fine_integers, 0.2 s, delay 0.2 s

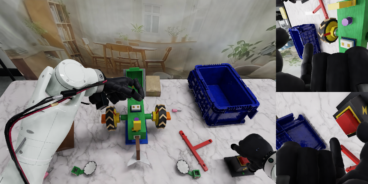R 336 -410 96, 2 -17 -99, -99 -13 0, 41, tips -23 -130 200, -11 -177 196, -30 -137 94, -13 -136 82, 2 -128 80. L 456 -17 283, -45 -85 -27, 72 -16 -68, 38, tips -39 142 188, -27 181 184, -29 139 86, -18 136 76, 1 130 70. Camera 86 -10 715, 68 0 -73, -1 -100 0
33635,-40951,9560,22703,-19979,1946,4060,-2340,-13045,20027,-1059,-17734,19561,-2964,-13738,9445,-1334,-13639,8244,192,-12844,8006,45639,-1678,28300,14053,18969,-17752,3838,-3906,14235,18848,-2708,18103,18445,-2897,13895,8559,-1793,13591,7571,90,13024,6958

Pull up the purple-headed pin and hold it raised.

33867,-41047,9903,22716,-20023,2108,4419,-2267,-13128,19998,-1052,-17725,19556,-2965,-13739,9445,-1335,-13640,8243,190,-12846,8004,45643,-1694,28304,14046,18992,-17741,4212,-3833,14296,18824,-2653,18024,18413,-2898,13896,8559,-1794,13591,7570,89,13025,6957
